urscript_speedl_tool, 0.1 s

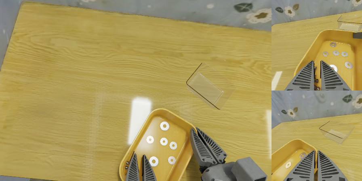R 212 596 47, -27 54 80, 96 23 17, 7. L 47 614 -29, -1 65 76, 98 15 -12, 19. Camera 655, 6 96 28, 100 -6 0

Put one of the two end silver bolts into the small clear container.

speedl(in_tool([0.000, 0.000, 0.000, 0.00, 0.00, 0.00]), a=5) # right
rq_move(251) # right
speedl(in_tool([0.000, 0.000, 0.000, 0.00, 0.00, 0.00]), a=5) # left
rq_move(215) # left
